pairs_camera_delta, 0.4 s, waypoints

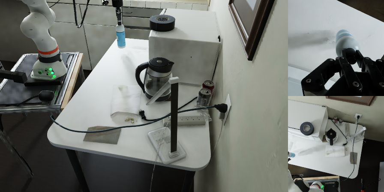R -178 -532 1498, 2 77 64, -15 -63 76, 28. Camera 795, 0 -76 -64

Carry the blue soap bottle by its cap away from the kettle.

position x=+4 y=+18 z=+40 rotation rx=+0.8 ry=-1.5 rz=+0.6 grip=-27
